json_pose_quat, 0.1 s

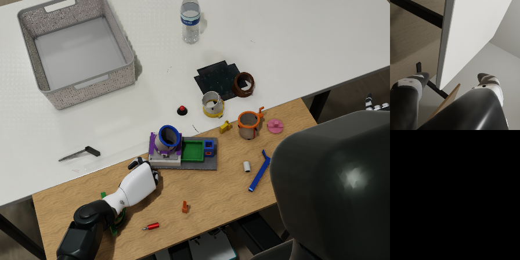R 380 -517 117, 78 -42 -46, 57 19 80, 62, tips -19 32 218, -12 107 212, -21 60 145, -42 70 137, -64 81 133. L 464 146 38, 57 -29 -77, -8 -95 31, 12, tips 25 101 183, 18 135 181, 26 99 132, 45 106 120, 66 117 112. Camera -4 184 1107, 44 -18 -88, -38 -93 0
{"right": {"position": [0.380, -0.517, 0.117], "rotation": [0.496, 0.617, 0.590, 0.160], "gripper": 0.062, "thumb": [-0.019, 0.032, 0.218], "index": [-0.012, 0.107, 0.212], "middle": [-0.021, 0.060, 0.145], "ring": [-0.042, 0.070, 0.137], "little": [-0.064, 0.081, 0.133]}, "left": {"position": [0.464, 0.146, 0.038], "rotation": [0.160, 0.940, 0.011, 0.301], "gripper": 0.012, "thumb": [0.025, 0.101, 0.183], "index": [0.018, 0.135, 0.181], "middle": [0.026, 0.099, 0.132], "ring": [0.045, 0.106, 0.120], "little": [0.066, 0.117, 0.112]}}

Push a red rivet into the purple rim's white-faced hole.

{"right": {"position": [0.380, -0.517, 0.116], "rotation": [0.495, 0.617, 0.590, 0.161], "gripper": 0.069, "thumb": [-0.019, 0.033, 0.218]}, "left": {"position": [0.452, 0.133, 0.050], "rotation": [0.192, 0.940, -0.061, 0.275], "gripper": 0.000}}
